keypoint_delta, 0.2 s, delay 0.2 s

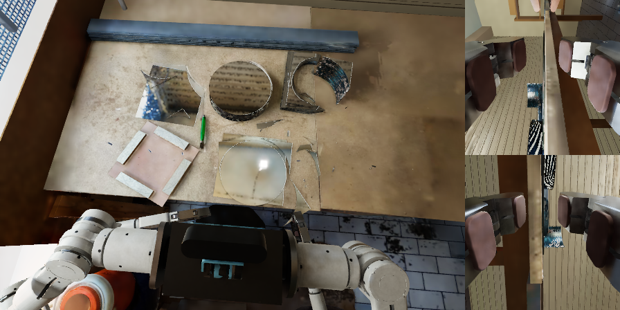R 288 1089 79, -18 -1 98, 4 -100 0, 51. L -101 1083 87, 98 -1 18, 1 100 3, 51. Camera 1088, 1 95 31, 100 -1 0

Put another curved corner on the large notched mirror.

R500499500501474500499527500 L500500500500495499500504500
